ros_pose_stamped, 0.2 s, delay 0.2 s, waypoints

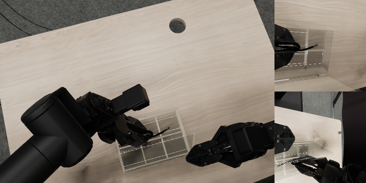R 193 -71 164, 0 74 -67, 100 -1 0, 0. L 284 18 42, -22 -51 -83, -97 0 26, 22. Camera 156 66 956, 26 -7 -96, -27 -96 0
right_pose: {position: {x: 0.1927, y: -0.0712, z: 0.1643}, orientation: {x: -0.649, y: -0.643, z: -0.287, w: 0.287}}
right_gripper: {position: 0.0000}
left_pose: {position: {x: 0.2839, y: 0.0181, z: 0.0418}, orientation: {x: 0.699, y: -0.654, z: 0.096, w: 0.273}}
left_gripper: {position: 0.0219}

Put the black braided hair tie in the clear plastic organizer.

right_pose: {position: {x: 0.1933, y: -0.0708, z: 0.1638}, orientation: {x: -0.649, y: -0.643, z: -0.287, w: 0.287}}
left_pose: {position: {x: 0.2852, y: 0.0230, z: 0.0518}, orientation: {x: 0.698, y: -0.656, z: 0.094, w: 0.272}}
left_gripper: {position: 0.0361}
